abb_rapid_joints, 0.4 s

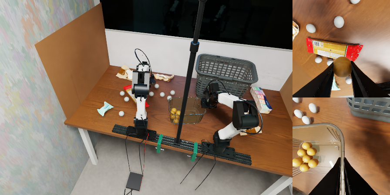R joints 20 71 41 -29 -5 7, 282 -136 122, 47 25 -85, 27 -95 -13, 7. L joints 10 89 67 -55 -2 53, 314 315 144, 24 10 -97, -64 -73 -23, 34. Camera -691 41 1022, 71 18 -68, 25 -97 0
T_ROB_R: MoveAbsJ [19.8,70.5,41.0,-28.5,-4.7,6.9], vmax, fine, tool0;
T_ROB_R: g_MoveTo 7.0;
T_ROB_L: MoveAbsJ [9.6,88.6,66.9,-54.7,-2.2,53.3], vmax, fine, tool0;
T_ROB_L: g_MoveTo 34.2;

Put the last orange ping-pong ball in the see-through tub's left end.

T_ROB_R: MoveAbsJ [20.0,70.8,41.1,-29.3,-4.6,7.0], vmax, fine, tool0;
T_ROB_R: g_MoveTo 0.0;
T_ROB_L: MoveAbsJ [-5.6,84.9,68.8,-60.7,-10.1,47.7], vmax, fine, tool0;
T_ROB_L: g_MoveTo 27.2;
